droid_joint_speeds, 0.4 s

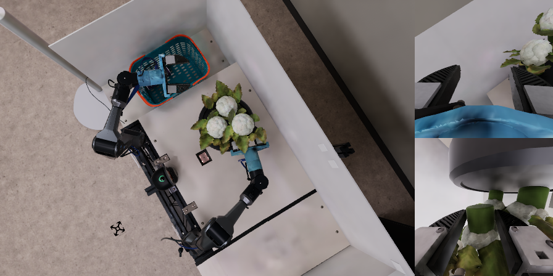R joints 14 113 -88 85 53 73, 448 41 382, 31 91 -27, -95 31 -7, 59. L joints 45 68 -61 -78 65 -65, 351 344 498, 92 -32 -21, -38 -81 -45, 77. Camera 226 -17 1597, 6 9 -99, 86 -51 0

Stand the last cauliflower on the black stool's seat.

[0.00, 0.10, 0.10, 0.19, 0.04, -0.17, 0.82, 0.00, 0.00, 0.00, 0.00, 0.00, 0.00, 0.20]
